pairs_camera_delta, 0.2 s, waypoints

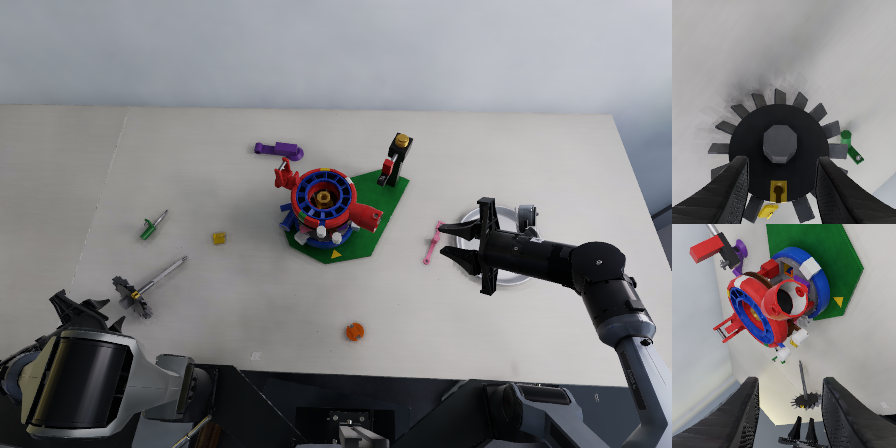R 193 27 678, -69 -16 71, 16 92 36, 35. L -440 175 768, -3 -17 99, -61 -78 -15, 37. Camera 871, 0 -42 -91

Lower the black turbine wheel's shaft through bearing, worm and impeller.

R: position x=+0 y=+0 z=+0 grip=+1 | L: position x=-6 y=-5 z=+25 rotation rx=-0.4 ry=-2.4 rz=+0.4 grip=+1
